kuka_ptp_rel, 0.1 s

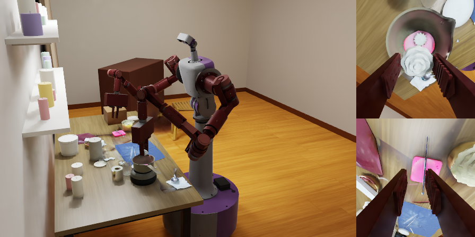R joints 155 -64 -107 -95 51 123 103, 536 -297 124, 18 17 -97, -94 -26 -22, 21. L joints 16 57 -47 -98 -69 122 -9, 508 413 172, 0 0 -100, -64 -77 0, 39. Base. Head 0 57. Camera 848 1822 873, -33 -88 -34, -94 35 0

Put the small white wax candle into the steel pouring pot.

R: GRIP(21.6)
L: PTP_REL {A1 1.20, A2 0.00, A3 0.12, A4 -0.19, A5 0.58, A6 -1.21, A7 0.45}
L: GRIP(34.5)
